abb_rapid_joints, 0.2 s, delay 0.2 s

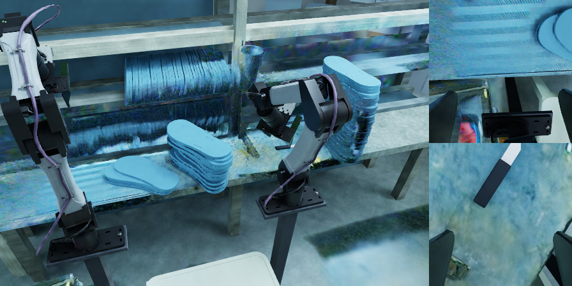R joints 6 72 41 -40 40 58, 239 -370 84, 31 -61 -73, -86 -50 5, 87. L joints 11 86 111 -88 6 10, 275 354 316, 47 -2 -88, -1 -100 2, 87. Camera -607 107 780, 77 -21 -61, -26 -97 0
T_ROB_R: MoveAbsJ [6.1,71.9,40.6,-40.5,39.7,58.3], vmax, fine, tool0;
T_ROB_R: g_MoveTo 87.0;
T_ROB_L: MoveAbsJ [11.4,85.8,111.0,-87.9,6.3,10.2], vmax, fine, tool0;
T_ROB_L: g_MoveTo 87.0;

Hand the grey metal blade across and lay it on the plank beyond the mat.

T_ROB_R: MoveAbsJ [5.9,86.2,48.9,-44.9,44.9,79.5], vmax, fine, tool0;
